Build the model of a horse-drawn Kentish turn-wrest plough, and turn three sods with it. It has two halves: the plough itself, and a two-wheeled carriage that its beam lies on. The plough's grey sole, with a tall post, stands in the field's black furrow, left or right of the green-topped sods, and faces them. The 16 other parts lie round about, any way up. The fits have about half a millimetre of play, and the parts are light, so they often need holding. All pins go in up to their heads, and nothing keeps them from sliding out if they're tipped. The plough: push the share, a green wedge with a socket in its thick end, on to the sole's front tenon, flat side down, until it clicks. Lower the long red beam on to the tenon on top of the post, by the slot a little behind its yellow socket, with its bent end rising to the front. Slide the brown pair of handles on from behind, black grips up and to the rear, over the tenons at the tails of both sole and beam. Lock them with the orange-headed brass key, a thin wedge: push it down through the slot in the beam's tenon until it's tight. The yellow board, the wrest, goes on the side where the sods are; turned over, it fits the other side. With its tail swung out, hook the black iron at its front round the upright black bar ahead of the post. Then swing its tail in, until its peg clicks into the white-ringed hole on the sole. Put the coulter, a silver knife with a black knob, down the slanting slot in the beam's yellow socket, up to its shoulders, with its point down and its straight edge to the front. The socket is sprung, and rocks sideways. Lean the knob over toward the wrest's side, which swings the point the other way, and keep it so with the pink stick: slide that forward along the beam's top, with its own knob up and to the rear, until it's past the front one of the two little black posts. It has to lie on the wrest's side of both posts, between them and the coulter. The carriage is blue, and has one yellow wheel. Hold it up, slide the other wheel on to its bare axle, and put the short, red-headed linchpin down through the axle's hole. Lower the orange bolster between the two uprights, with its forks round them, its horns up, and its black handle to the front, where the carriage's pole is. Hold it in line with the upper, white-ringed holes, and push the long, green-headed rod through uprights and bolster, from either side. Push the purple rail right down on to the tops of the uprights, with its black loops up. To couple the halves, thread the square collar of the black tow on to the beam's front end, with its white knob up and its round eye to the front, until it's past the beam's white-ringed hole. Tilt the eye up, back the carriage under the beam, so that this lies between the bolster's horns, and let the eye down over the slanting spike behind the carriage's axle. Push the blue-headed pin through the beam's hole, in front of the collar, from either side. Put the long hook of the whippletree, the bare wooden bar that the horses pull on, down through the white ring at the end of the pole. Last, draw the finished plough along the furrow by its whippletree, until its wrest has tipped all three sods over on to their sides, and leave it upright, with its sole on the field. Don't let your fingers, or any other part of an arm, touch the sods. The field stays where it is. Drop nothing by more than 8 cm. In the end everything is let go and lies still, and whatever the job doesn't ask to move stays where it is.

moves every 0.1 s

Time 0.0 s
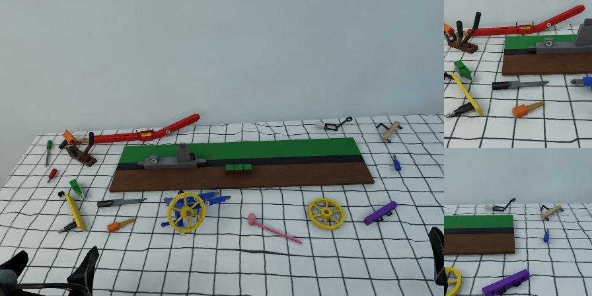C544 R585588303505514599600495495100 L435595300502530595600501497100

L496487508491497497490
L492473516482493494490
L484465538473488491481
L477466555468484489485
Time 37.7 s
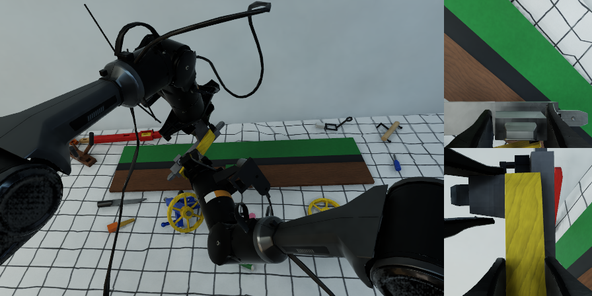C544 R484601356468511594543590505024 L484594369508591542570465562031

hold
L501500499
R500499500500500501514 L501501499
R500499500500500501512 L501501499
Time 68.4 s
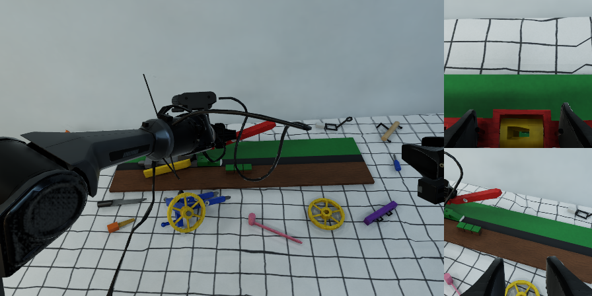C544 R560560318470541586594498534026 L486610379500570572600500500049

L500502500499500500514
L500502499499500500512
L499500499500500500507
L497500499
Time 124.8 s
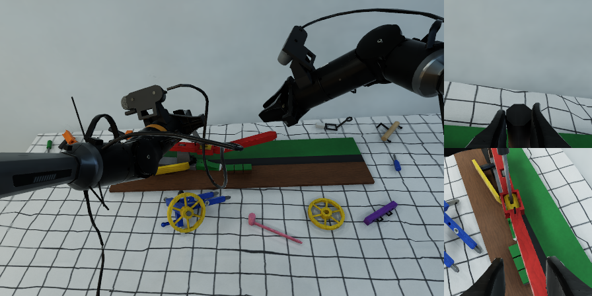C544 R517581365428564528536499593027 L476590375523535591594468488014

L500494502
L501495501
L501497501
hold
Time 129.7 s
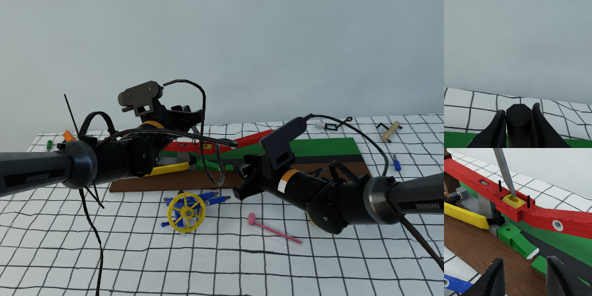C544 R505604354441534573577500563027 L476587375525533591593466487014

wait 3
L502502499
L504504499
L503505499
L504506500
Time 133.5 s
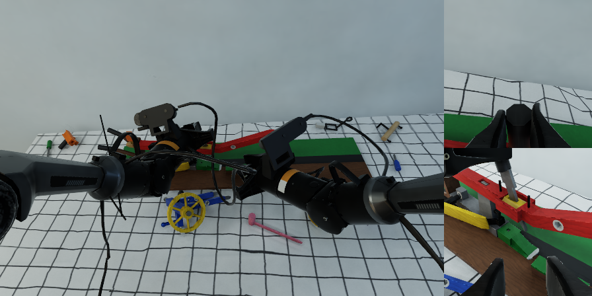C544 R505604354441534573577500563027 L481598375524533591593467487014

L502507500
L502507500
L502508500
L502507500
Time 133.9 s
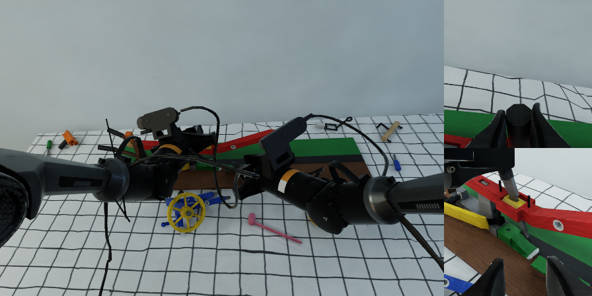C544 R505604354441534573577500563027 L481601375524533591593466487014

L502507499
L502508499
L502507500
L501505500
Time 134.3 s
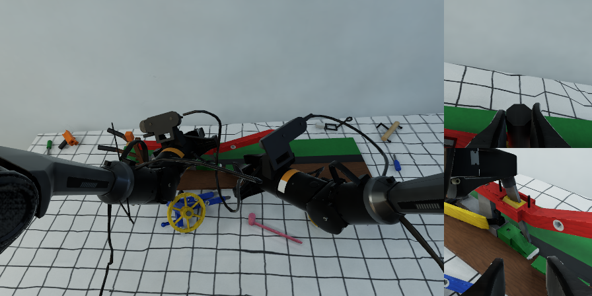C544 R505604354441534573577500563027 L482602374524532591593467487014

L501503500
L500503499
L500503499
L500503499
L500503500
L500503500
L500503500
L500503500
L500502500
L500502500
L500502500
L500502500
L500502500
L500500500
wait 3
L500500500500500500514
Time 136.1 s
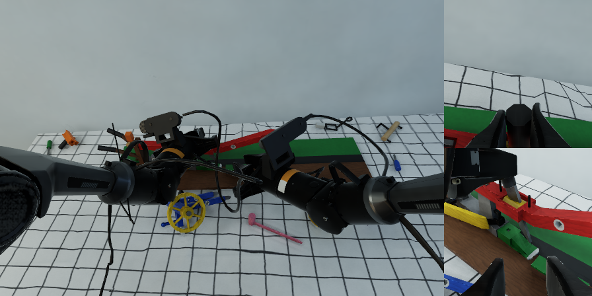C544 R505604354441534573577500563027 L482602374524532592593466487014

L500500500500500500512
L500500500500500500508
L500496500
L500495501
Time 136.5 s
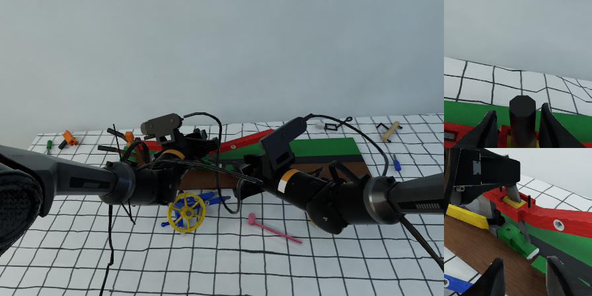C544 R505604354441534573577500563027 L482604374524534591593466488025

L500495501
L500495501
L500495501
L500496501
L500496501
L500496501
L500496500
L500497500
L500497500
L500498500
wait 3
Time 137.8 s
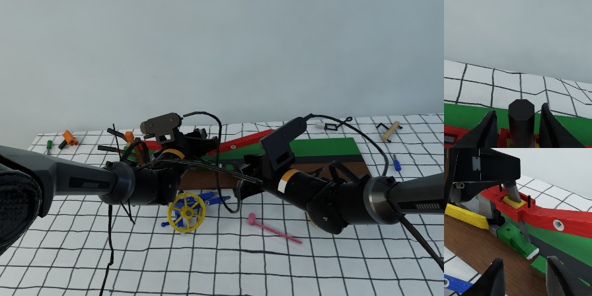C544 R505604354441534573577500563027 L482603374524533591593466487025

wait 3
R510488501500502500500 L497497489
R521475502500505499500 L495494478
R536460500499508498500 L507478470501505497500
R547452497498510497500 L520463468502509495500
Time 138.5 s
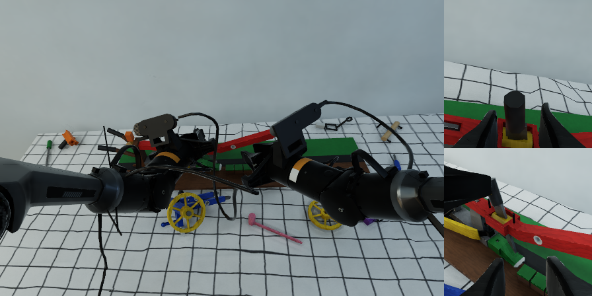C544 R512593353444533576580498560027 L482597368527530592592465485025

R554452490497511497500 L541469465497517495500
R557454484496511498500 L559485462491524498500
R558460477496511497500 L566512455482529504500
R559464472495512498500 L566528451478530509500
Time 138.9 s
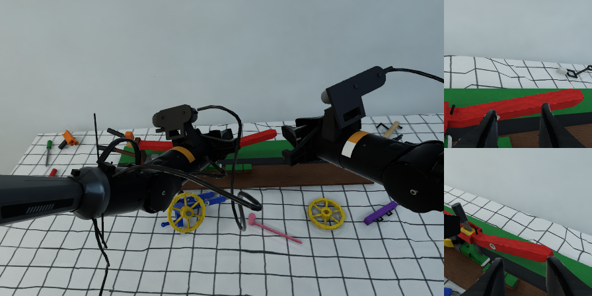C544 R530575348454535582587497550027 L500591356550537579585459466025

R557469464495511498500 L554540445476526518500
R556472459495510498500 L543546441477521525500
R552479455495510499500 L522549447481514535506
R549484453495509498500 L505550454484508540506
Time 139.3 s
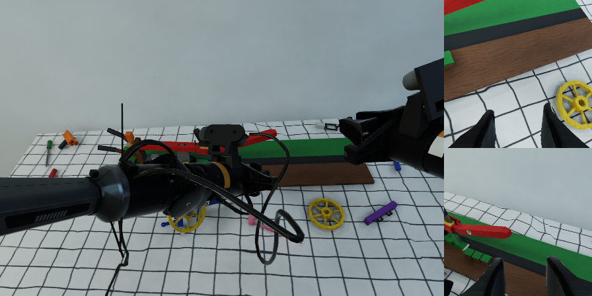C544 R549563334464537586592497540027 L514602338553565554583471453029

R542492456495508499500 L491554471488502538500
R535497460495507499500 L484558484491500534500
R525501469495505500500 L484550492493498524500
R518503475496504500500 L487540494495498517500
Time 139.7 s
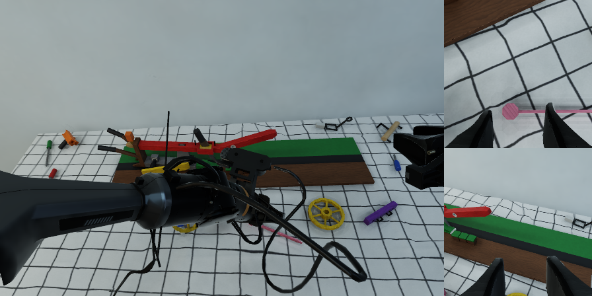C544 R560560321471539587594497533027 L511617332530584546588495453030

R510504486497503500500 L492524497497499511500
R504504494 L495514498499499507500
R502503499 L496509499499499504500
R500503500 L496508499499499504500
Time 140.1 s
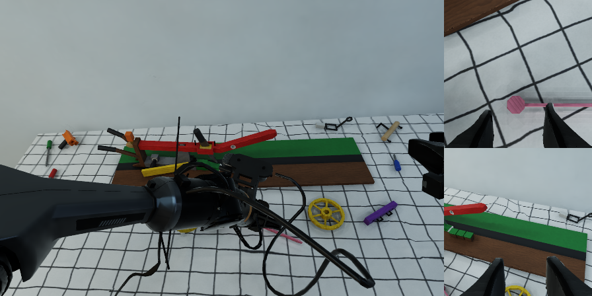C544 R562559318473539588595497531027 L510619331526585546588498453030

R499503500 L496508499499500504500
R499503500 L496508499499500504500
R500503500 L497507499499500503500
R500502500 L498504499
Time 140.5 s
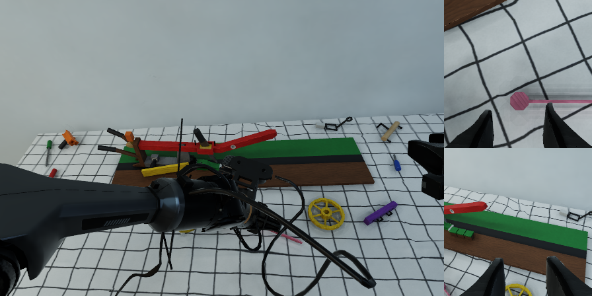C544 R562559318473540588595497531027 L509621331523586545589500454030

L499502500
hold
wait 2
L501506503
L502512506
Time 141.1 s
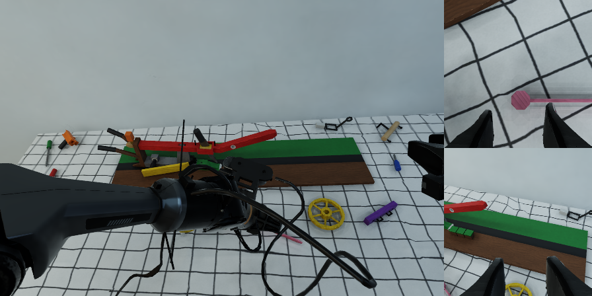C544 R562560318473540588595497531027 L509622331522587545588502453030

L504516508500500501500
L505516510
L505514511
L505513510
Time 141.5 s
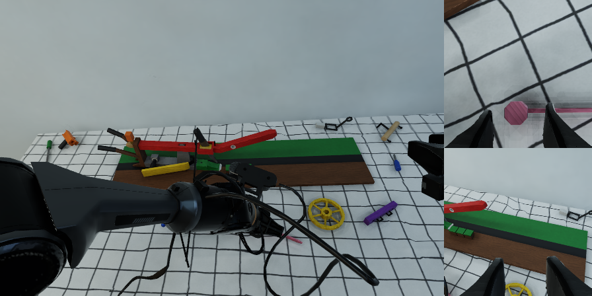C544 R562560318473540588595497531027 L511628333520587544588504452030

L503507508
L502502506
L501499504
L501499503
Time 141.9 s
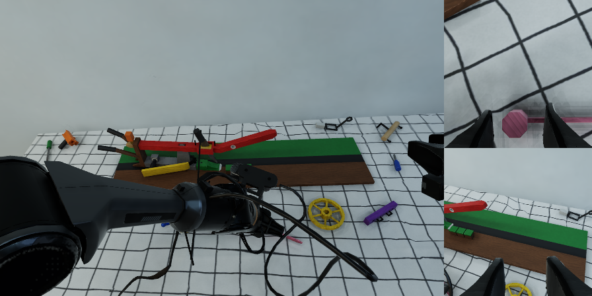C544 R562560318473540588595497531027 L511630334521587545588504452030

L501499503
L500499503
L500499502
hold
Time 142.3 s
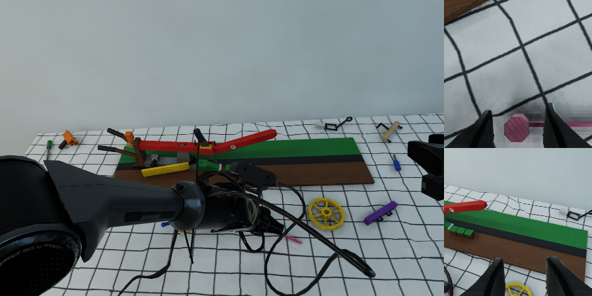C544 R562560318473540588595497531027 L511630335522587545588502453030

L500500500500500499476
L500500500500500500476
L500500500500500500489
L499501500500500500495
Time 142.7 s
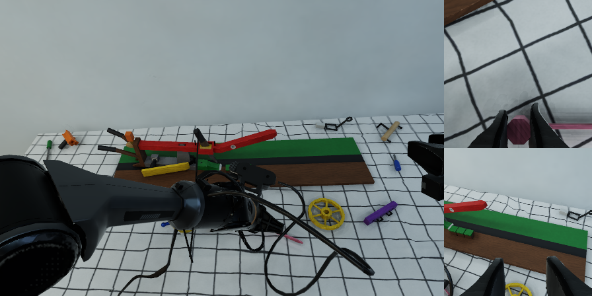C544 R562560318473540588595497531027 L512629335522587545588502453013

L499501500500500500495
L499500499500500500494
L499501499
hold
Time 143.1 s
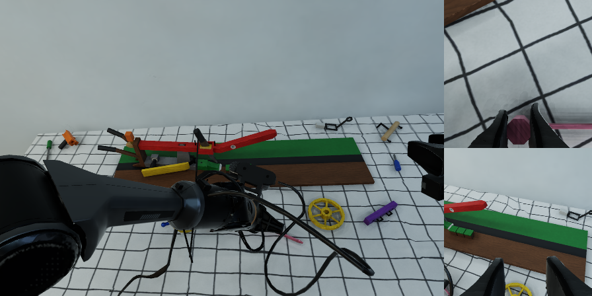C544 R562560318473540587595497531027 L512629335522586545588502453013

hold
hold
hold
R490496511501497500500 L500488500
R479493522503494499500 L500476500
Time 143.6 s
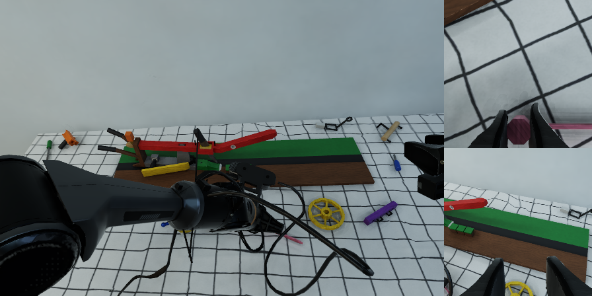C544 R561561320472542586595497532027 L512629335523587545588502453013

R464488538505491499500 L508459505
R454482548509489500500 L516446510500497499490
R449484553510489500500 L493454524500494499490
R446488553511489500500 L467468533499492499490
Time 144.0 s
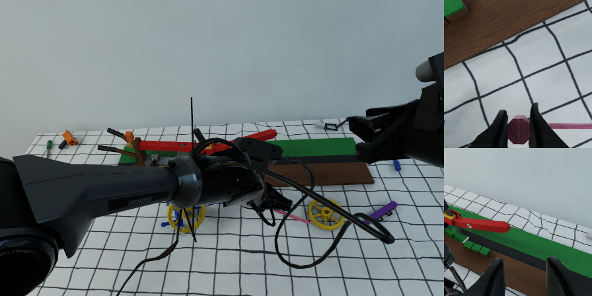C544 R546561335462540584590493543027 L512616340521586546590502456013

R444495550510490501500 L445479540499490499490
R443500548510490501500 L435482542499489499490
R442505545510491501500 L434481537500489499490
R442509542510491501500 L434480533501490498490
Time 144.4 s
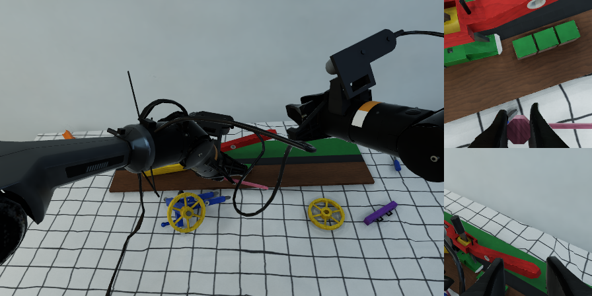C544 R526567351454536581584490553027 L491611355515587548595501468013

R442516538510492501500 L433480528502491498490
R443520535510492501500 L432480524502491498490
R444525531510493500500 L432479521503491498490
R445528528510494501500 L432478519504491498490
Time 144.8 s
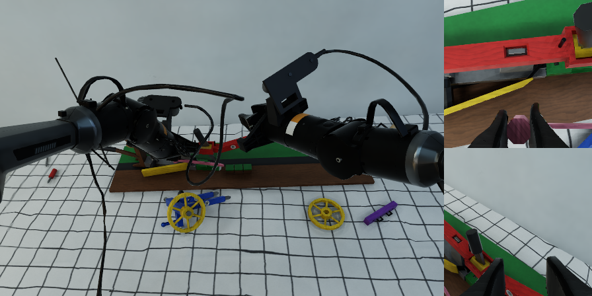C544 R507580362447532578578484560027 L466606363510586550598500480013

R449530523511495500505 L440478522504492498490
R453530519510496501505 L449480527505493498490
R460526514509497501500 L471488532504497498490
R466522511509497501500 L488499534
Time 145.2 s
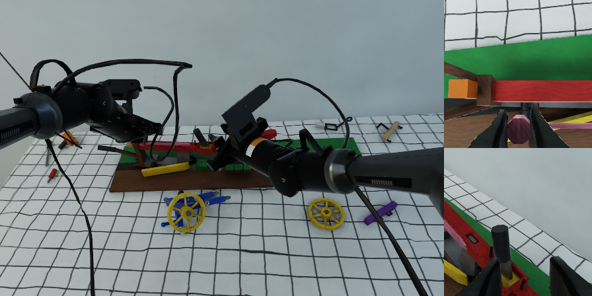C544 R492596367443529577574478563031 L450602373507583556599500488013

R475514508508498502500 L499512523
R481508506507499502500 L502518512
R488497504505500503500 L503512505
R493489503504500503500 L502503504
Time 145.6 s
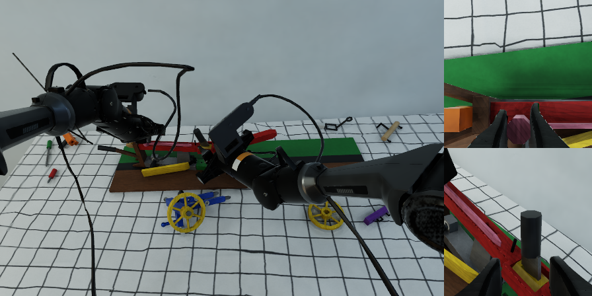C544 R487603368442527577573475564031 L450607376507584554599500487013

R497485503504500503500 L502500503
R498485504504500503500 L502499502
R498486503503500503500 L502499502
R498486503503500503500 L502499502
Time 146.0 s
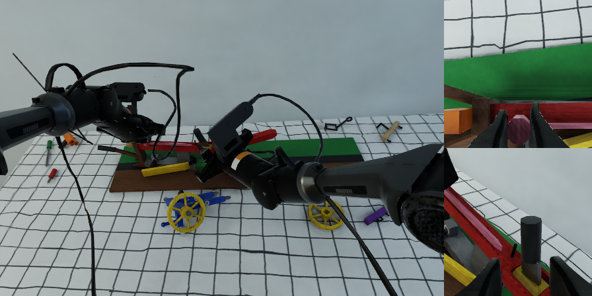C544 R486602368442525577573475564031 L450607377508584554599499487013

R499488503503500502500 L502500502
R500491502 L501499501
R500494501
R500496500
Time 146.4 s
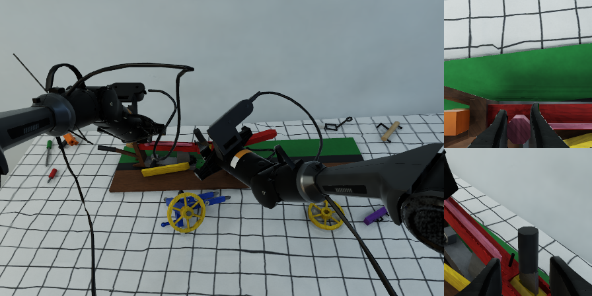C544 R486600369441523578573475563031 L450607377508584554599499487013

R500497500
R501497500
R500497500
R500498500
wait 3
R496501508501502501500
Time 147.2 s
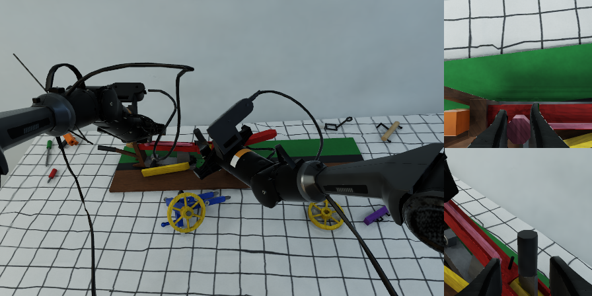C544 R485599369441522578573475563031 L450607377508583554599499487013

R491502516502503503500
R488505521501503502500
R488512521
R493514513
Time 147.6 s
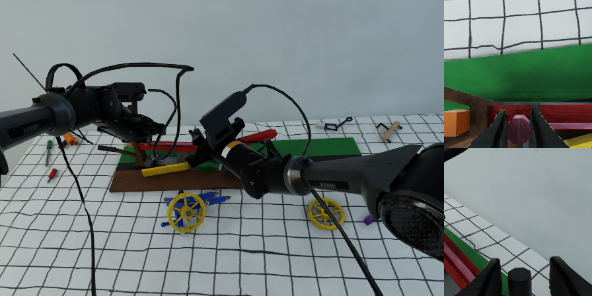C544 R482597375442517580576476560031 L450607377508583555599499487013

R498514506497501498500
R501514502497501498500
R501513501498501498500
R501513501498500498500
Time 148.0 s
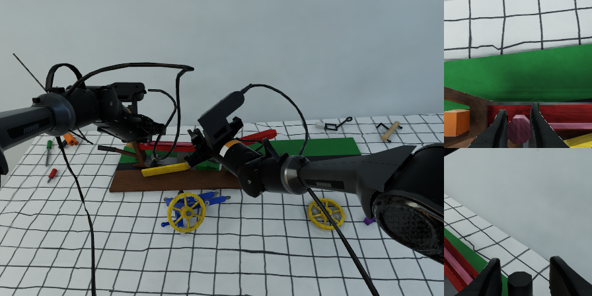C544 R481598376442518580576475560031 L450607377508583555599499487013

R501512501498500498500
R501509501
R501506500
R500503500499500499476
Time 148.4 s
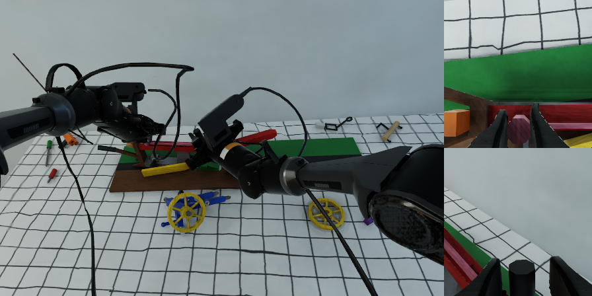C544 R481600376443519580576475560025 L450607377508583555599499487013

R500502500499500500476
R500501500500500500489
R500501500500500500493
R501501500500500500493
R501501500500500500493
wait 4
R499501498505499498490
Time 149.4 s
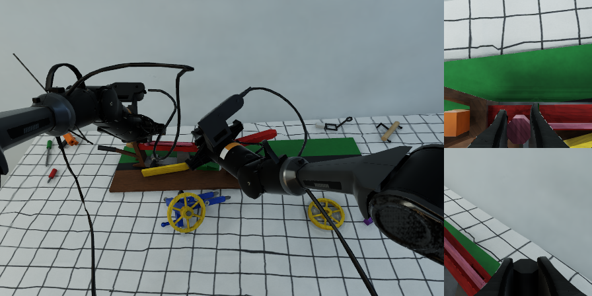C544 R481600376443519580576475560015 L450607377508583555599499487013

R497501495509498496490
R497501493513498495490
R496502491515498494490
R497502490516499495490
